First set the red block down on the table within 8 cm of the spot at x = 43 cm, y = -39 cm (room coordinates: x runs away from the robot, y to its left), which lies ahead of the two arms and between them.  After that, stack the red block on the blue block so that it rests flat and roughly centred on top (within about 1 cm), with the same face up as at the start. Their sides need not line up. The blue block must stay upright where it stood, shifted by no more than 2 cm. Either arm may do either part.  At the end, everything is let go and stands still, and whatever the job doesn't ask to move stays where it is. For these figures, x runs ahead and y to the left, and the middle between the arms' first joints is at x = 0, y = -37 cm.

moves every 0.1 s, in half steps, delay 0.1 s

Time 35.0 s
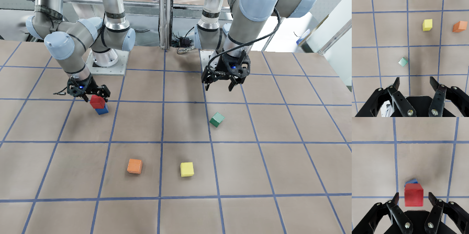C560 R418659363500600501400500497088 L551618352500600500400500498088

R500374500
R500378500
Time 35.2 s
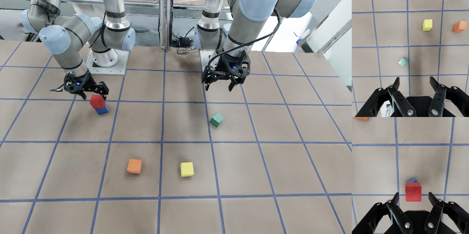C560 R417653363500600501400500497088 L551618352500600500400500498088

R500410500
R500440500
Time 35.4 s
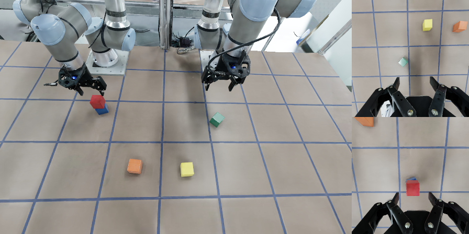C560 R417644363500600501400500497088 L551618352500600500400500498088

R500464500
R500480500
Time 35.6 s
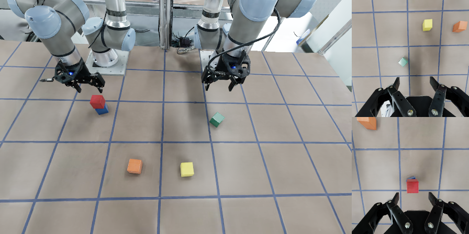C560 R417642363500600501400500497088 L551618352500600500400500498088

R500490500
hold
